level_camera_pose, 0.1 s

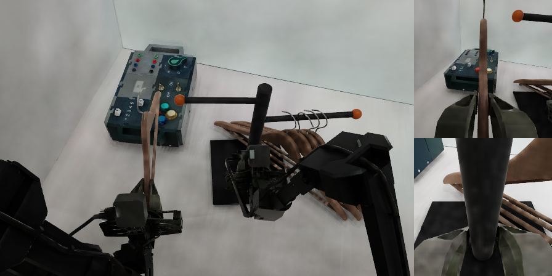R 118 778 463, -1 48 88, 100 -1 2, 30. L -123 613 307, -2 21 98, 100 -2 3, 12. Camera 835, 0 82 57, 100 0 0
R530694366499548588600499502030 L469653327498521598600498503012

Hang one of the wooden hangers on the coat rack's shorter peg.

R528693364497547588600498505019 L469653327498521598600497503000
